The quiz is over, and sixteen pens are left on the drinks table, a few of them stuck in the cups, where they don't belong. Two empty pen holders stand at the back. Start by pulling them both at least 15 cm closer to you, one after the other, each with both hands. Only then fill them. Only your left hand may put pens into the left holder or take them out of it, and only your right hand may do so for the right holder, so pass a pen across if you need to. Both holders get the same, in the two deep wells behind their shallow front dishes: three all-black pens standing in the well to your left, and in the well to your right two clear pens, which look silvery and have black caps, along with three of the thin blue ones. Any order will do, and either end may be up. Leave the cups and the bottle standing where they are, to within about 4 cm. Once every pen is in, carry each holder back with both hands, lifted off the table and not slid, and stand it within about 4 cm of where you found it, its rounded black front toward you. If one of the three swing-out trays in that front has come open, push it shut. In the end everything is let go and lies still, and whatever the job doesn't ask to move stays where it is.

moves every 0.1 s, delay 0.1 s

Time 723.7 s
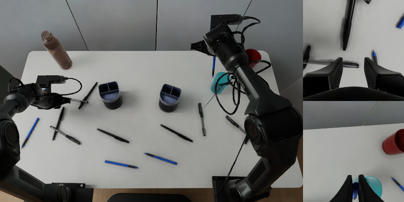C566 R559656373526584547597479485006 L400702336491596525401493491035

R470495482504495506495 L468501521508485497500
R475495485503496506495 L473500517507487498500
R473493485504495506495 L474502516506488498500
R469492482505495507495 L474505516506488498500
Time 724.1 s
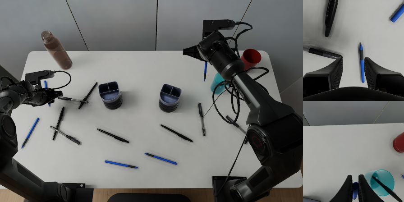C566 R551656368520584550598483489006 L391703341490595530403498475035

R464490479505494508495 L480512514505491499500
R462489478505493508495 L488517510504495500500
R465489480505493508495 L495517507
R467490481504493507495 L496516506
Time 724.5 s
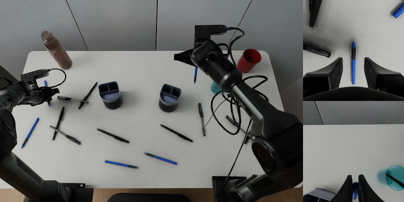C566 R541653362511582556599490495006 L386709345489594532406501465035

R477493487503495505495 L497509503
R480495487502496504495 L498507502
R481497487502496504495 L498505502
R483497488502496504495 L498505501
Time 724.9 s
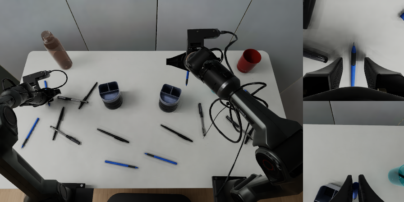C566 R533651358505581558600494500006 L386713346489594533407501464035

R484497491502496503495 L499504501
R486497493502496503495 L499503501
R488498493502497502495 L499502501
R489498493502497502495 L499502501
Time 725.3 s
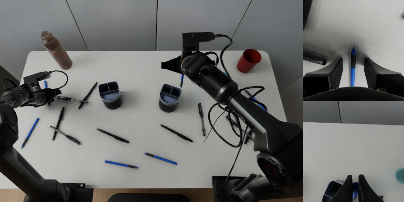C566 R529651355501580560600497503006 L386714346489594533407502464035

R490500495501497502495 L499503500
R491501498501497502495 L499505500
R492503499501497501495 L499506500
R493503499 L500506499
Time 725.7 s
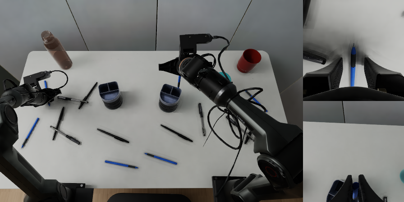C566 R526652354498580560600498505006 L385714347488593534407502464035

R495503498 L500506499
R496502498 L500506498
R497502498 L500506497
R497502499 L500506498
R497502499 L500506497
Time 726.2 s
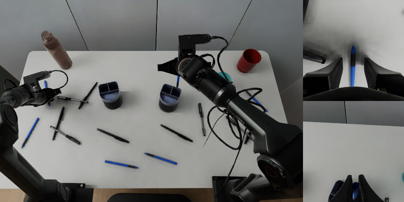C566 R526652354497579561600499506006 L385714347488593535407501464035

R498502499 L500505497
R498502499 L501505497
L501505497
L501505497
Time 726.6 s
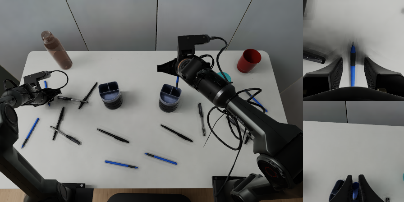C566 R525652354497579561600499507006 L385714347488593535406501465035

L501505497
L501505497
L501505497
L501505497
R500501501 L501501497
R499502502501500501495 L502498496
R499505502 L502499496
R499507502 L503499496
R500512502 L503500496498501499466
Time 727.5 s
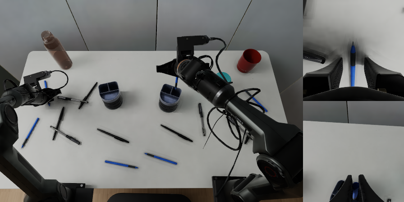C566 R524653354496579561600499507006 L385714348488593535406501465035

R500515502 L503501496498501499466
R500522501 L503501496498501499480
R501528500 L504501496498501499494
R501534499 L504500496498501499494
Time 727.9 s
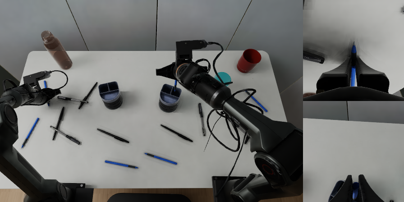C566 R524659354496579561600499507006 L385714347488593535406501465006

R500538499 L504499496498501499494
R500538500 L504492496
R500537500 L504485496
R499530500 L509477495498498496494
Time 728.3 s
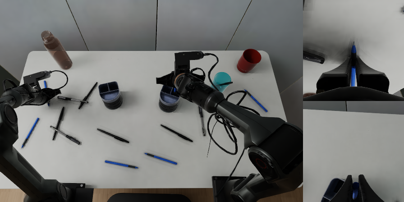C566 R525673354497579561600499507006 L385714347488593535406501465006

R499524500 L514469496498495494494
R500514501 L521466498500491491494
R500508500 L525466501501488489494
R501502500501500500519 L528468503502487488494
